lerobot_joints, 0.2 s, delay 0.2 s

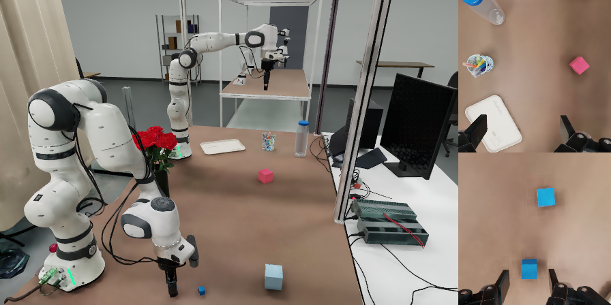R joints 5 5 -6 -164 2 170 -30, 349 -539 30, 0 0 -100, 45 -89 0, 53. L joints 8 4 -9 -81 2 85 -3, 566 533 508, -1 2 -100, 3 -100 -2, 89. Camera 677 -1190 868, -17 89 -42, 98 19 0
{"right_j1.pos": 4.7, "right_j2.pos": 4.8, "right_j3.pos": -6.4, "right_j4.pos": -164.3, "right_j5.pos": 2.5, "right_j6.pos": 169.8, "right_j7.pos": -30.1, "right_grip.pos": 59, "left_j1.pos": 7.6, "left_j2.pos": 4.4, "left_j3.pos": -8.6, "left_j4.pos": -81.0, "left_j5.pos": 1.7, "left_j6.pos": 84.6, "left_j7.pos": -2.5, "left_grip.pos": 100}

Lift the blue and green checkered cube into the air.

{"right_j1.pos": 4.5, "right_j2.pos": 6.8, "right_j3.pos": -5.4, "right_j4.pos": -162.8, "right_j5.pos": 4.7, "right_j6.pos": 169.9, "right_j7.pos": -31.3, "right_grip.pos": 60, "left_j1.pos": 7.6, "left_j2.pos": 4.4, "left_j3.pos": -8.6, "left_j4.pos": -81.0, "left_j5.pos": 1.7, "left_j6.pos": 84.6, "left_j7.pos": -2.5, "left_grip.pos": 100}
